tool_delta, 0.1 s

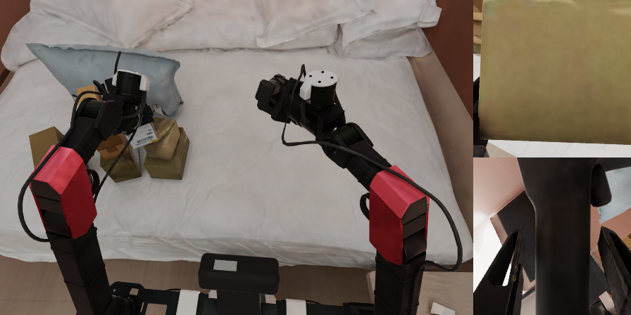R 81 488 499, -45 27 85, -40 79 -47, 44. L -295 575 478, -28 74 61, 91 -1 42, 80. Camera 919, -2 85 52, 100 2 0

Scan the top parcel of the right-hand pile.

R500500500500500500456 L460509499508498494459
